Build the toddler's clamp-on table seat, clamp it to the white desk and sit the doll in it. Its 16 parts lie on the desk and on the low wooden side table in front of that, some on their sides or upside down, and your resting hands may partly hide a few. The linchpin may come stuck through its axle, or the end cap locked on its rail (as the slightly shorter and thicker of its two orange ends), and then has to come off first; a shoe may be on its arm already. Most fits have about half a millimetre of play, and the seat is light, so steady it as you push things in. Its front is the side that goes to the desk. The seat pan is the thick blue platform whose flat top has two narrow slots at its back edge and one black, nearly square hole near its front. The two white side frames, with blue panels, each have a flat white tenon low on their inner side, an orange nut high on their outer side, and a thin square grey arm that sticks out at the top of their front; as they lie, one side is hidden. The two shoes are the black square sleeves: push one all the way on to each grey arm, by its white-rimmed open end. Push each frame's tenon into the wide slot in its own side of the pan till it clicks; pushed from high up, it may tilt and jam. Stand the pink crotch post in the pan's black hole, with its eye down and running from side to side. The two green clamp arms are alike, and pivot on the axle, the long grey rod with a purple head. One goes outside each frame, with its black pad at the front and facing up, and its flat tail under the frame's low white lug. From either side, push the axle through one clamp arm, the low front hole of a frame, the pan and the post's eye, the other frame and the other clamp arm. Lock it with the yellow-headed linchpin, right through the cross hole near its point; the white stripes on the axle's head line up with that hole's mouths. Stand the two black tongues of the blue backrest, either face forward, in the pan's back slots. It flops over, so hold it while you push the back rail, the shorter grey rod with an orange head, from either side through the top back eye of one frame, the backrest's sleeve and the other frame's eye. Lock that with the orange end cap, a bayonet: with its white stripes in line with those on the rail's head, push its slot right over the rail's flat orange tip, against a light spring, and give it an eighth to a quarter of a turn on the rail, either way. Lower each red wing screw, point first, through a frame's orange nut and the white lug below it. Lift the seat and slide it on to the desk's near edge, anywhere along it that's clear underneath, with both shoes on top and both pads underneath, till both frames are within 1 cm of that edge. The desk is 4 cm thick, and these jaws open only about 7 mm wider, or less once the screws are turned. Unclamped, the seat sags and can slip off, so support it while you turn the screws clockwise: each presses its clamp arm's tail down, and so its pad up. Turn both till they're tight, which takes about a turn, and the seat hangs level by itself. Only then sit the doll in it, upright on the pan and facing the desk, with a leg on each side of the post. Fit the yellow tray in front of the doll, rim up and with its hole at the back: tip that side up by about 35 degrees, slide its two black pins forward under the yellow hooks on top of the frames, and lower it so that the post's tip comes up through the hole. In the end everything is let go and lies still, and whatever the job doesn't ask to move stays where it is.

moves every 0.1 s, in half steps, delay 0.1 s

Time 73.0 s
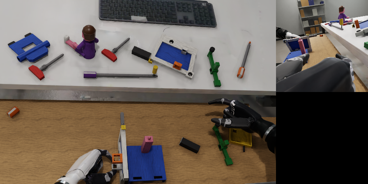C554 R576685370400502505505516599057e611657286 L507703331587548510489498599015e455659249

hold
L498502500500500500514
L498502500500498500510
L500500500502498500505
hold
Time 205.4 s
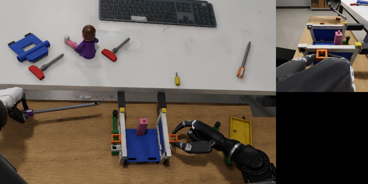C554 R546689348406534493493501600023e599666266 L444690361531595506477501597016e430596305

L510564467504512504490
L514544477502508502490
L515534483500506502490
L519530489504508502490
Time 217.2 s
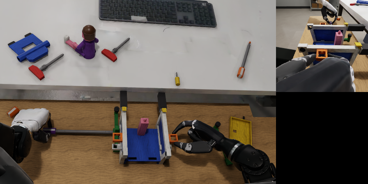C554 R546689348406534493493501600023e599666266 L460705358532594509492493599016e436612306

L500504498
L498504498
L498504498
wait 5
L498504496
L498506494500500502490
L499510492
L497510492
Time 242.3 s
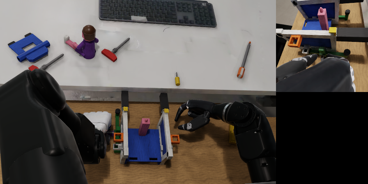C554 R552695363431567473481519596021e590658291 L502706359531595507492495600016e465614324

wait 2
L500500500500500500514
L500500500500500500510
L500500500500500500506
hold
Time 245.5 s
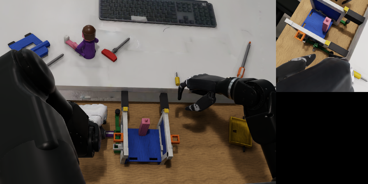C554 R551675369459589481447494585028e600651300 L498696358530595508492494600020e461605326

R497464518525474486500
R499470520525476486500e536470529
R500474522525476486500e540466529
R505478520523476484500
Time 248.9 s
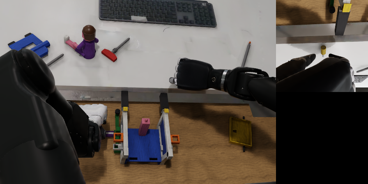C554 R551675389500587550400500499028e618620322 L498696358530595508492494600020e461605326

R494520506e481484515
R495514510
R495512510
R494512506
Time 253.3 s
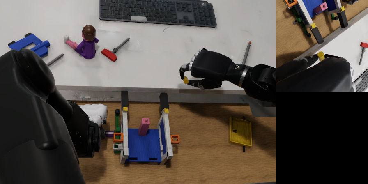C554 R550665381457590509420457542011e627616320 L498696358530595508492494600020e461605326

R508502475474514522493e521512482
R508502475476516524493
R508502476476516524493
R506504474476514526493
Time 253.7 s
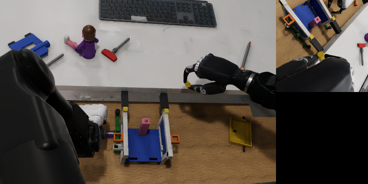C554 R551663376442581499433453558011e631619316 L498696358530595508492494600020e461605326

R506510476476516524494
R506514476474516524494
R502518472474514526494
R500520472476514526494
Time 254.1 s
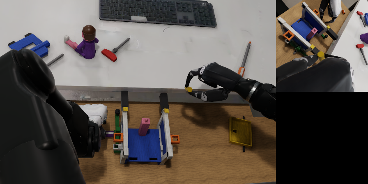C554 R551664372428569493449453572011e633624311 L498696358530595508492494600020e461605326

R500530472474514526494
R500536474474514526494
R500542474474516526494
R502548474474516526494
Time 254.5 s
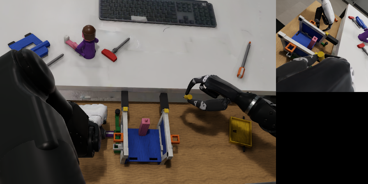C554 R551668368415553491465458584011e634631306 L498696358530595508492494600020e461605326

R502556472474514526494
R502562472474516526494
R500568472474514524494
R498568472476512520494
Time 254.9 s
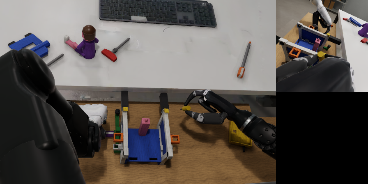C554 R552677364407535493481468593011e631639299 L498696358530595508492494600020e461605326

R498556478481510515494e467550459
R495544482487506513494e469544464
R497538484489506511494
R497538486489504507494
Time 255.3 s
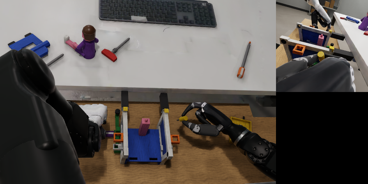C554 R552686362403524496491477597011e626647293 L498696358530595508492494600020e461605326

R497528488491502507494
R497522490493502508494
R497520492494502506494e477522480
R497520492494502506494e478522478
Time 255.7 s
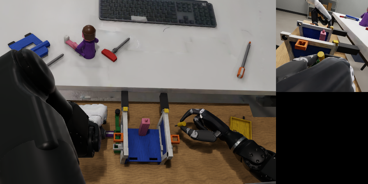C554 R552690360402520498494481598011e622650291 L498696358530595508492494600020e461605326

R497520490494504506494
R497522488496502504494
R497514490
R496508494
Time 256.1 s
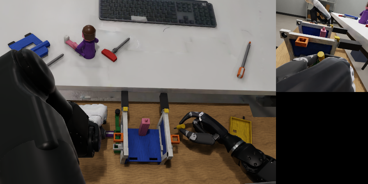C554 R552693360401517500497483599011e619653288 L498696358530595508492494600020e461605326

R496504494
R498504494
R499504492
R497504492
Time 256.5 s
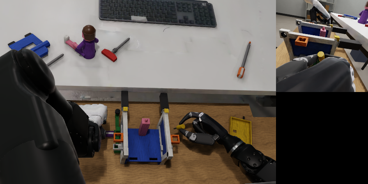C554 R552693360401517500497483599011e618654288 L498696358530595508492494600020e461605326

R496504496
hold
hold
hold
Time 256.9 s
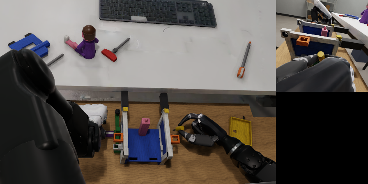C554 R552694359401517499496484599011e618654287 L498696358530595508492494600020e461605326

hold
R500502500497500492494
R498504500495502484494
R498502502495502482494
R496504500495502482494
R494504500497502482494
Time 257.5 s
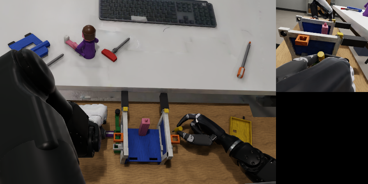C554 R551696359404527499495488599011e620653287 L498696358530595508492494600021e461605326

R492500501497502482494
R492502501495502482494
R492500501497502482494e500498504
R492498503497502482494e498498504
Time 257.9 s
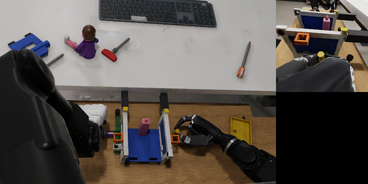C554 R549698358408540498495494600011e622652288 L498696358530595508492494600021e461605326

R490500501497502484494
R490498501499500492494
R492494503
R498496502
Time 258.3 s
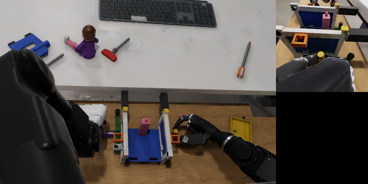C554 R549698358412548498496496600011e621652289 L498696358530595508492494600021e461605326

hold
hold
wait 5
R494498500
R490496499502502500494
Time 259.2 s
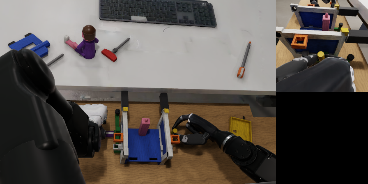C554 R548698358412548498495496600011e621652289 L498696358530595508492494600021e461605326

R494496500
R496498498
hold
hold
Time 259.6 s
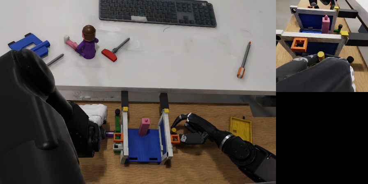C554 R547697358412548499496495600011e621652289 L498696358530595508492494600021e461605326

hold
R506504502502500496494
R508506503500500494494
R506506500
R504502500
hold
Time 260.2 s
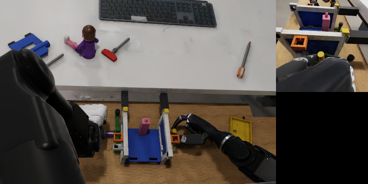C554 R548698358413550499496495600011e621652289 L498696358530595508492494600021e461605326

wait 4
R498498502
R496498502502500502494
R496502502
R498510502
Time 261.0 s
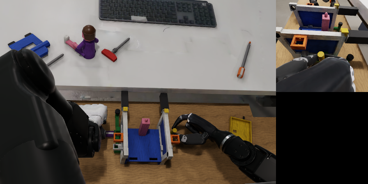C554 R548698358413550499496495600011e621652289 L498696358530595508492494600021e461605326

R498514502
R498514502
R498514502
R498514504
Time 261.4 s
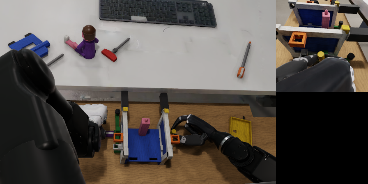C554 R548700358413549499496495600011e620653289 L498696358530595508492494600021e461605326

R498510504
R496510504
R496512504
R496512502
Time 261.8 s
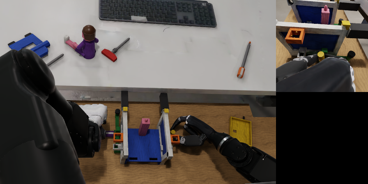C554 R548702359413549499496495600011e619653289 L498696358530595508492494600021e461605326

R498506502
hold
hold
hold
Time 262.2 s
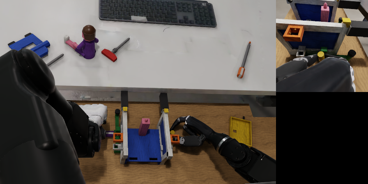C554 R548703359413549499496494600011e618653290 L498696358530595508492494600021e461605326

R498502500500500500514
R498502500500500500511
hold
hold
hold
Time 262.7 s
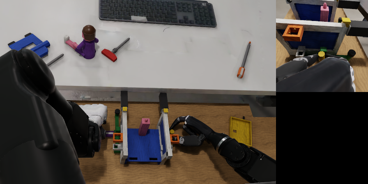C554 R548703360413549499496494600013e618653290 L498696358530595508492494600021e461605326

hold
R500498498498500500508
R502496496498500500508
R516490497498500500505
R530488500
R526492502
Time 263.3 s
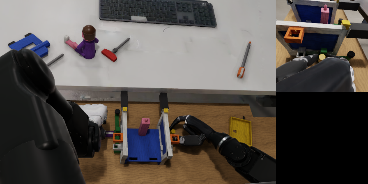C554 R548702359413549499495494600016e619653290 L498696358530595508492494600021e461605326

R524492500
R522490498
R522488500
R524490500
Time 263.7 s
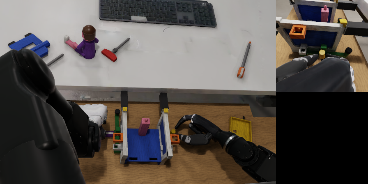C554 R552700360413550499495494600017e622652289 L498696358530595508492494600021e461605326

R518492499
R518492499
R518492499
R518492499
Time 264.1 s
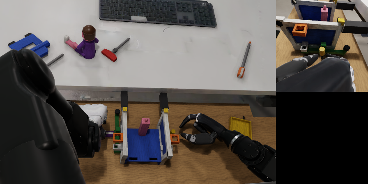C554 R555699360413550499495494600017e625651289 L498696358530595508492494600021e461605326

R512496499
R506498498
hold
hold
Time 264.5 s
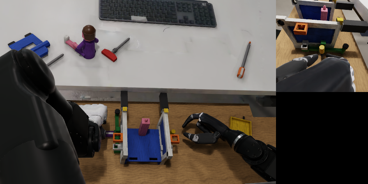C554 R557698360413550499496494600017e626650288 L498696358530595508492494600021e461605326

hold
hold
hold
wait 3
L473500486498498500540
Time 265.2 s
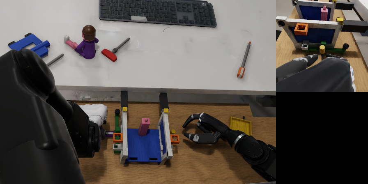C554 R557698359413550499496495600017e626650288 L498696358530595508492494600021e460604325

L446500472494496500540
L426500467492494499540
L426492467492496497529
L431488461490498495516
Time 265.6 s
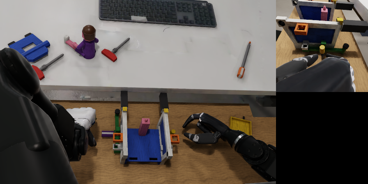C554 R557698359413550499496495600017e626650288 L489696353531595505491498600074e454602323

L431484461490498497506e427476459
L428460469496510496500e416458448
L424440472502518494500
L436442491506522500500
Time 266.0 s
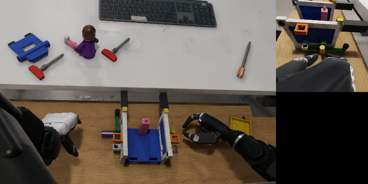C554 R557698359413550499496495600017e626650288 L478691345535594498498502600083e441596316

L459444519514526507500e457452463
L479454539517530511500e470470472
L473464546519524513500
L474474548517524519500
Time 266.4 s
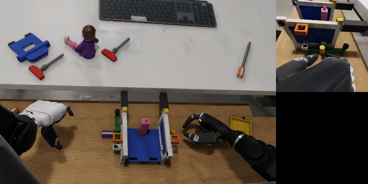C554 R557698359413550499496495600017e626650288 L471682348530595499519495598083e433588310

L482478551517526521500
L482482555516526523500e496496498
L482486555516524523500e494504494
L471488562516518525500
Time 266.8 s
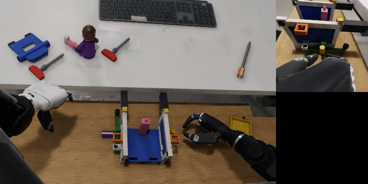C554 R557698359413550499496495600017e626650288 L469677358515599506540488591083e434585311

L468494558514518529500
L475492564516518529500e511506511
L479488569518518529500e509512509
L471490570518512529500
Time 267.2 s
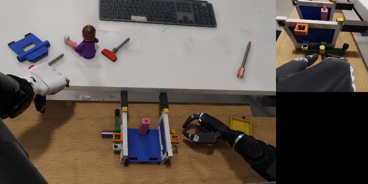C554 R557698359413550499496495600017e626650288 L463675369497599517554488583083e437585313

L469496566516512531500
L473492568516512531500
L475488570516510531500e519518515
L485488547511506521500e506516502
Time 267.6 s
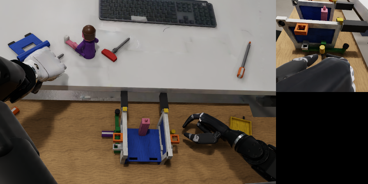C554 R557698359413550499496495600017e626650288 L457674382478593528564492576083e441587317

L485490543511502517500
L479494541509504521500
L483492545511504521500
L492494527507502513500
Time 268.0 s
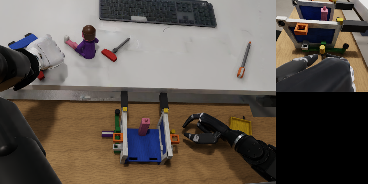C554 R557698359413550499496495600017e626650288 L454672391467587536567495574083e443590318

L494494522505500510500e500514500
L490492523505500512500e498514498
L490494521505500508500
L489498515503500508500
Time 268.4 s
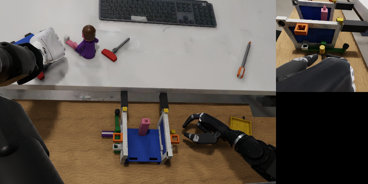C554 R557698359413550499496495600017e626650288 L453670397460582541569497573083e445591319

L493500512501500508500
L495500512501500508500
L493498514503502508500
L493496516504502506500
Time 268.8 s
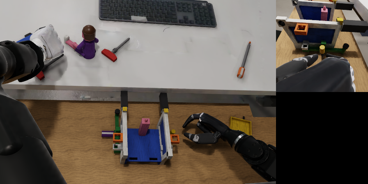C554 R557698359413550499496495600017e626650288 L451669399457579543569499572083e447592320

L495498510
Le494510496
Le492508493
L496504498
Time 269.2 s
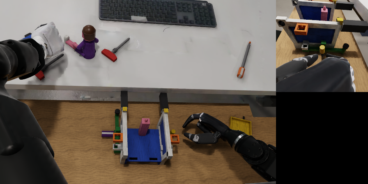C554 R557698359413550499496495600017e626650288 L452669401455578545570499571083e447593321

L492502497
L494502498
L496500500
hold
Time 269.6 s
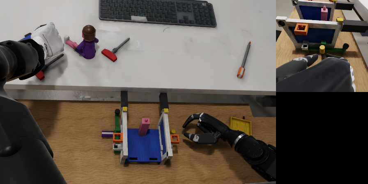C554 R557698359413550499496495600017e626650288 L451669401455578544570499572083e447594320

hold
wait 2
L491512507
L487524513
L491528513
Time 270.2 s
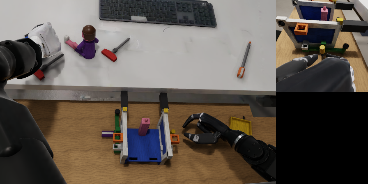C554 R557698359413550499496495600017e626650288 L448670402454577543569501573083e447595320

L501526510
L501520508
L501516508
L501516508
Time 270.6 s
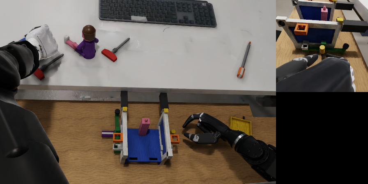C554 R557698359413550499496495600017e626650288 L446674404454577543569501572083e450601321

L501514508
L504514506
L506510504
L510506503502500498482
